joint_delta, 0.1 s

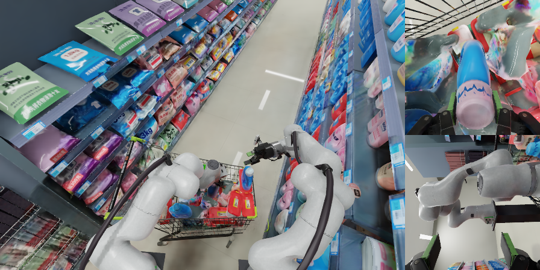R joints -33 54 21 -83 46 69 -46, 540 -210 1190, -41 91 -1, 0 -1 -100, 88. L joints -26 62 -4 -99 17 169 -20, 550 -53 824, 13 -7 -99, -40 -92 1, 53. Camera -77 6 2151, 63 3 -78, 7 -100 2

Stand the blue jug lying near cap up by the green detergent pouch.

R500500500500500500500499 L484518516510498512483465
